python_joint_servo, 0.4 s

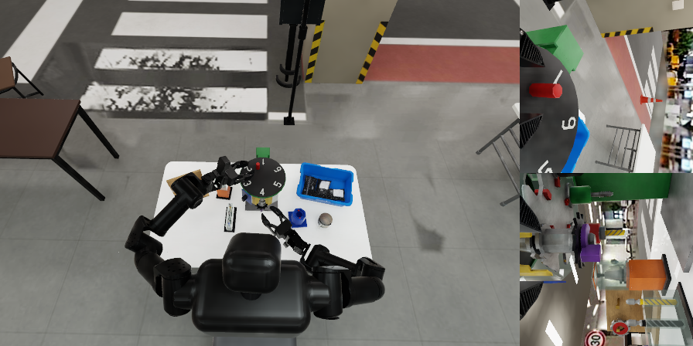R joints -18 -52 70 -104 146 30 18, 412 -54 214, 75 66 0, -66 75 1, 50. L joints -45 44 -42 -108 56 37 -11, 569 32 365, 55 -77 -34, -81 -59 1, 48. Camera -106 -16 1473, 51 0 -86, 2 -100 1
right.servo_j([-0.322, -0.911, 1.220, -1.810, 2.551, 0.517, 0.319])
right.gripper.move(0.050)
left.servo_j([-0.791, 0.775, -0.731, -1.890, 0.971, 0.649, -0.199])
left.gripper.move(0.048)

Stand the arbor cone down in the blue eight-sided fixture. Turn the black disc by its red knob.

right.servo_j([-0.341, -0.894, 1.214, -1.727, 2.510, 0.565, 0.229])
